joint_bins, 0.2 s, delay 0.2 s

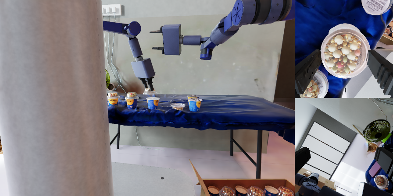R joints -41 85 84 -78 102 73 -40, 496 -69 367, 23 97 7, 51 -6 -86, 82. L joints 19 111 -31 -56 -10 66 -7, 399 -61 117, 20 -28 -94, -80 -60 1, 53. Camera -411 -202 217, 97 18 -18, 18 -98 0

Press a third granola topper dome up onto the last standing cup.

128 128 128 128 128 128 128 255 128 127 129 129 129 124 129 152
